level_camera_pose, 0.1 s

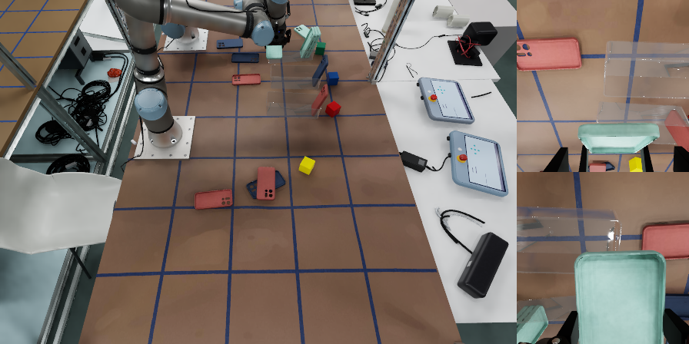R 61 794 1125, 0 94 34, -100 0 -1, 73. L 60 749 1197, 1 82 -57, 100 0 1, 88. Camera 1006, -1 87 50, 100 1 0
R515698531500594534400500499073 L515687549501582443600500501088

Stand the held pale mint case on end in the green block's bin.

R515698531500594534400500499050 L515693545501582442600500501084
